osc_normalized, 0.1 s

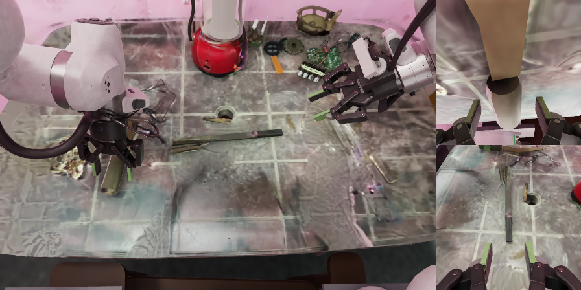R 444 -236 120, -9 80 -60, 99 11 0, 48. L 318 233 27, -52 8 -85, -14 -99 -2, 76. Camera 73 1 715, 42 -2 -91, -1 -100 1

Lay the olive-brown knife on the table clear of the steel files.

[0.000, 0.000, 0.000, 0.000, 0.000, 0.000, -0.05, 0.001, 0.001, 0.134, -0.003, 0.001, 0.001, -0.68]
